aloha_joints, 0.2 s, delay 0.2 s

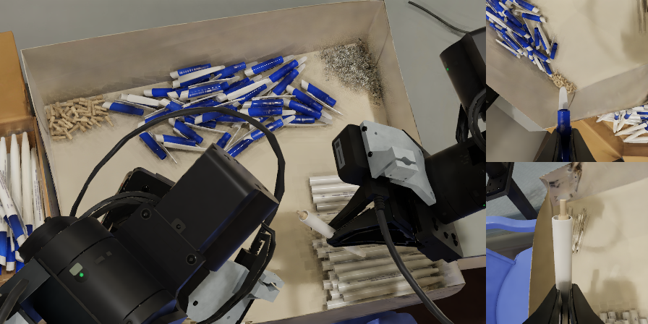R joints 10 89 61 -55 -58 -63, 248 -142 160, -10 84 -53, 95 -7 -29, 8. L joints -57 109 104 -69 -25 77, 289 24 196, 49 2 -87, -68 64 -36, 9. Camera 122 -28 856, 29 -6 -96, -20 -98 0
[-0.987, 1.899, 1.809, -1.201, -0.431, 1.336, 0.09, 0.180, 1.562, 1.059, -0.961, -1.006, -1.095, 0.08]

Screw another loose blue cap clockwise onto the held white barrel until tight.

[-1.042, 1.818, 1.736, -1.159, -0.591, 1.478, 0.00, 0.455, 1.660, 1.068, -0.564, -0.963, -0.681, 0.00]
